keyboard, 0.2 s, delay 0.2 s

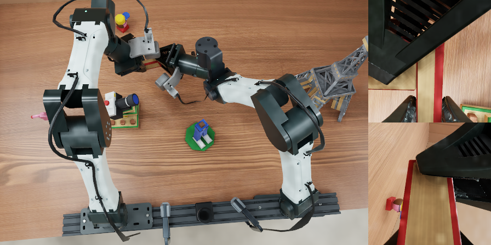R -95 750 449, -91 16 37, -19 -98 -4, 31. L -132 755 419, 44 90 7, 15 1 -99, 15. Camera 883, -1 95 31, 100 1 0

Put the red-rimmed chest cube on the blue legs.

R> x16 L> z37
